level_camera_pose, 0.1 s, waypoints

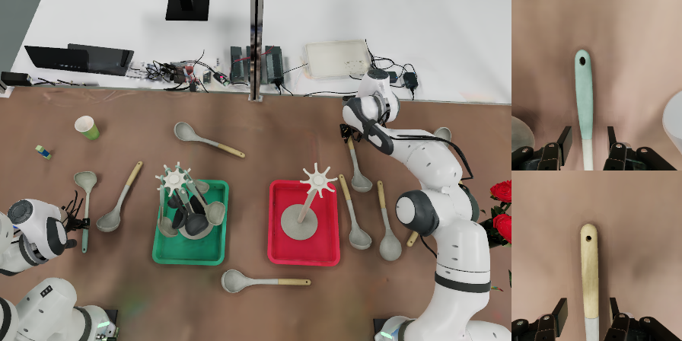R 421 1213 702, 2 99 -14, 99 -1 10, 50. L -634 1231 330, -3 99 14, -99 -1 -13, 42. Camera 1267, 1 91 42, 100 -2 0
R605803426502599486599499510050 L342808333497599514401499487042

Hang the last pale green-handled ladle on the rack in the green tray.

R605803426502599486599500510050 L342812332498599514401500486042
